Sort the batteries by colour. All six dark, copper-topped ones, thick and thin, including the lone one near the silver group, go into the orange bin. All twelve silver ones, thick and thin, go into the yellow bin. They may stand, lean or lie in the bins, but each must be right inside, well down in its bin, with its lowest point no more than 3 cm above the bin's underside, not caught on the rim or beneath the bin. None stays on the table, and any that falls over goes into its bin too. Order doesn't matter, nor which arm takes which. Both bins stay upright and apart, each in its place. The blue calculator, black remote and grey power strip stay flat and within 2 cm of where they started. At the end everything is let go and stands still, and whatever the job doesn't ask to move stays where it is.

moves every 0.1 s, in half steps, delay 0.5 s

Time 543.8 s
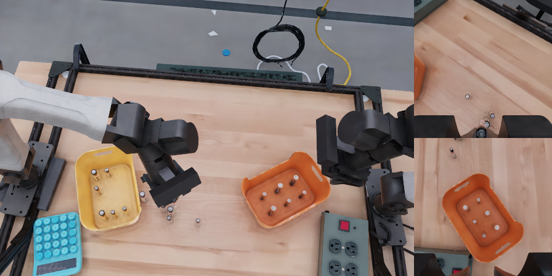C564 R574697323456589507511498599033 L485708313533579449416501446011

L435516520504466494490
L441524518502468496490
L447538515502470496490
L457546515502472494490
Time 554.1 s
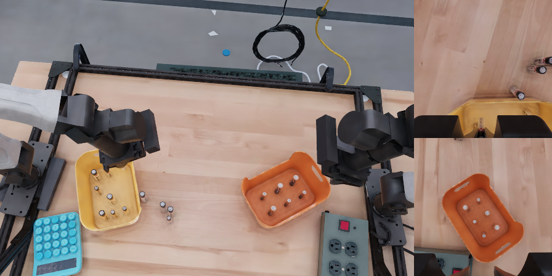C564 R574697323456589507511498599033 L452721338530595508522502402008

L506526498497502492493
L506524498498502494493
L504522498
L504520498
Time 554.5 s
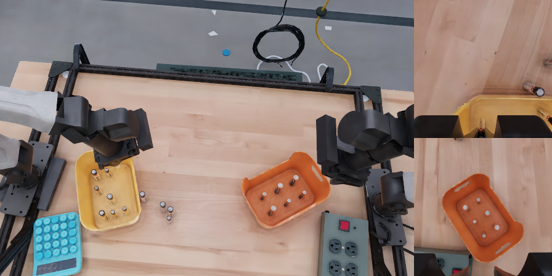C564 R574697323456589507511498599033 L449726341529595510525502403008

L502520498
L500520498
L500514498
L498508498
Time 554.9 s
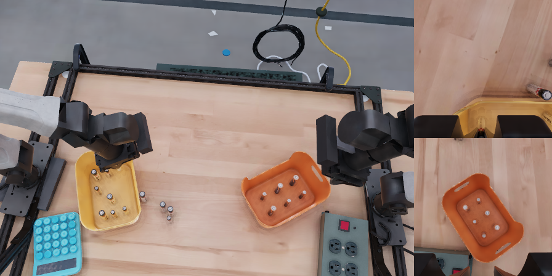C564 R574697323456589507511498599033 L449730341531595510525502403007

hold
hold
L496504498
L496504498
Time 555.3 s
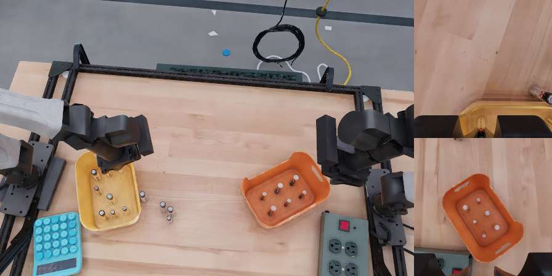C564 R574697323456589507511498599033 L449733341531595510525502403007

L496502498
hold
L502496500
L502496500
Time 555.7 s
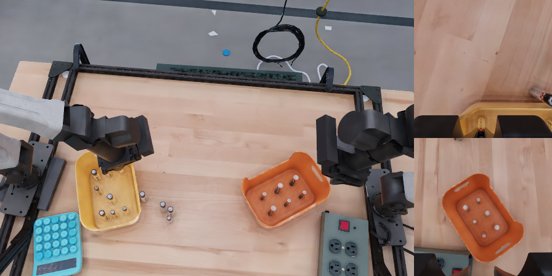C564 R574697323456589507511498599033 L449734341532594509525501403007

L502496500
hold
hold
hold
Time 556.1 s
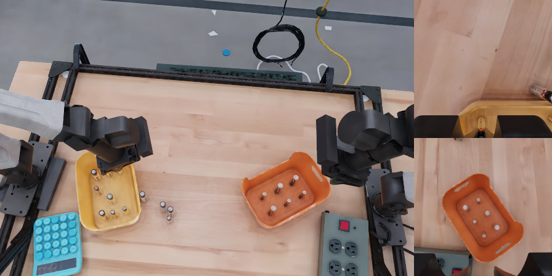C564 R574697323456589507511498599033 L449734340531595508524501403007

hold
L500498500500500500531
L500498500500500500531
L508470493500506498528
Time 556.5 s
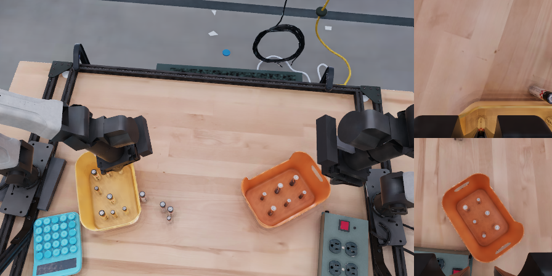C564 R574697323456589507511498599033 L449734340532594508524500403007

L517442487500514496506
L546420463502526494500
L574410441501536490500
L580434431499540492500
L566466436500536498500
L554488442500532504500
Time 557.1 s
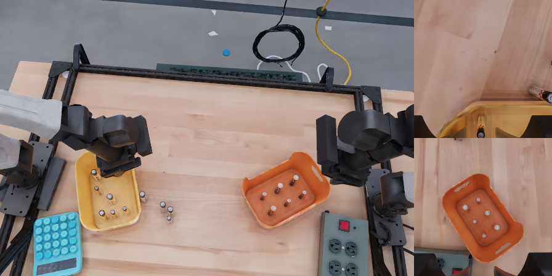C564 R574697323456589507511498599033 L449733340532594508524500403040

L532496462500522506500
L543494457500524500500
L547496457500524498500
L557500452502526496500
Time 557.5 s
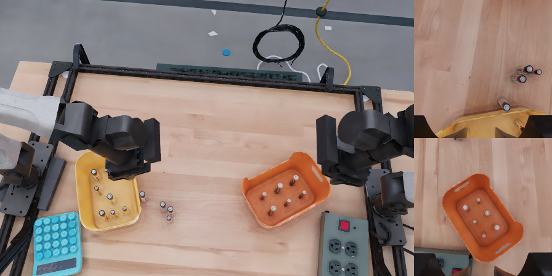C564 R574697323456589507511498599033 L462719332543590502506499400038

L557500452500524494500
L542498469500516494500
L535504478500514494500
L531512482500514494500
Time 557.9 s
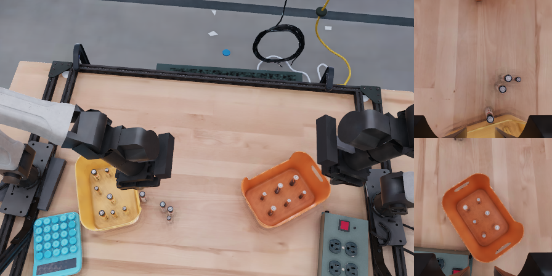C564 R574697323456589507511498599033 L468719326542591497494499400038

L529518480500514496500
L527520478500514496500
L523518480500512498500
L521518481500510498500
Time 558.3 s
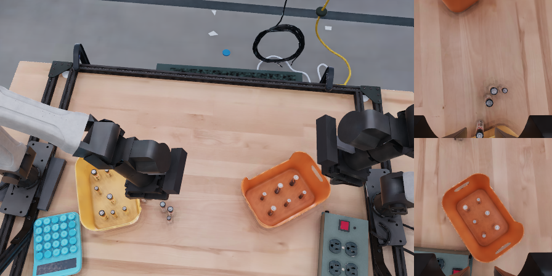C564 R574697323456589507511498599033 L473720321542590493484499401038

L517520483500510498500
L517522483500510498500
L513518485500508498500
L507518488500506502500
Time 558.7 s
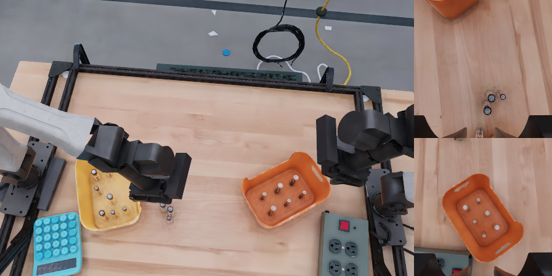C564 R574697323456589507511498599033 L476721319544589490479500402038

L501518490500506504500
L499518492500504504500
L499516492
L499516492
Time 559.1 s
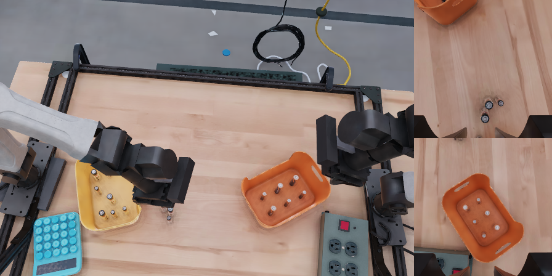C564 R574697323456589507511498599033 L478723318546588489476500403038

L498514494
L498510496
hold
hold
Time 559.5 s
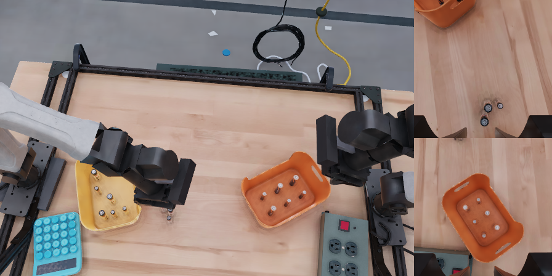C564 R574697323456589507511498599033 L479723317546588488475500403038

hold
L500512500
L502522498
L502528498
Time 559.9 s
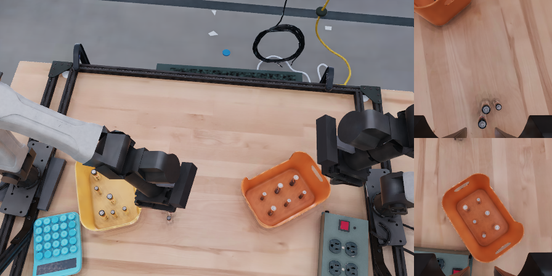C564 R574697323456589507511498599033 L479725316545589488473500404038

L502520498
L504514500
L506510500
L506512500
L502516500
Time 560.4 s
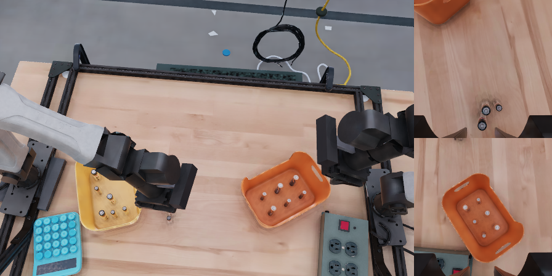C564 R574697323456589507511498599033 L479727316544589488473500404038

L502516500
L502512500
L504504498
L506500498
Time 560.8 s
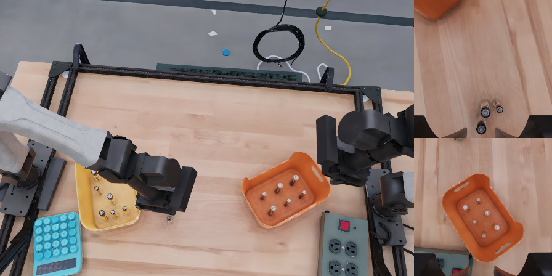C564 R574697323456589507511498599033 L479730316544589488473500404038

L506498500
L504498500
hold
hold
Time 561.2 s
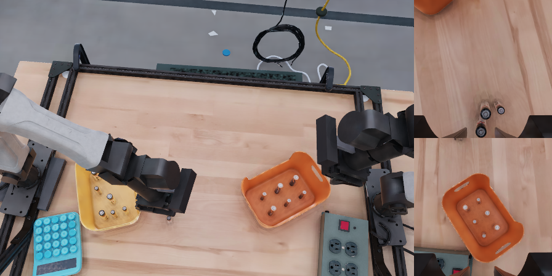C564 R574697323456589507511498599033 L478733316544589488473500404038

L502498502500500500462
L502498502500500500462
L502498500500500500476
L502498500500500500490
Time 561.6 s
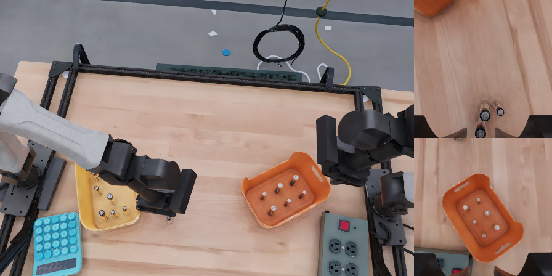C564 R574697323456589507511498599033 L478733316544589487473500404038

L500480502500498500490
L498460502500494500490
L494444504500492500490
L492428507500490498490
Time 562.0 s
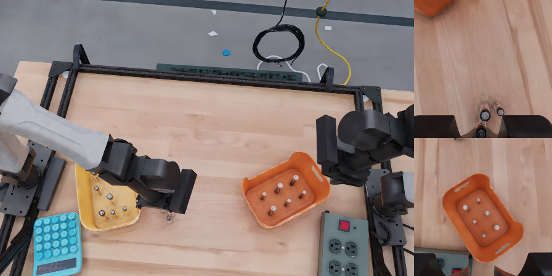C564 R574697323456589507511498599033 L479733316544589487473500404011

L473406514500482496490
L453394521500474496490
L432406530502468498490
L418426537502464500490
L414450538502466502490
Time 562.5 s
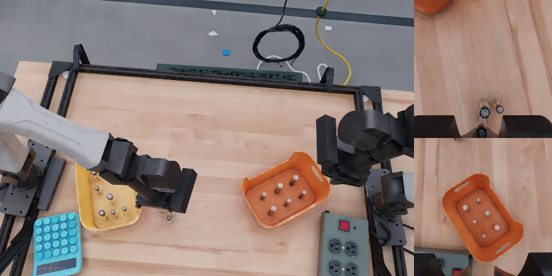C564 R574697323456589507511498599033 L478731316542590488474499404011

L403484542502464506490
L395508543503462510490
L403518542503464510490
L414532540502464506490
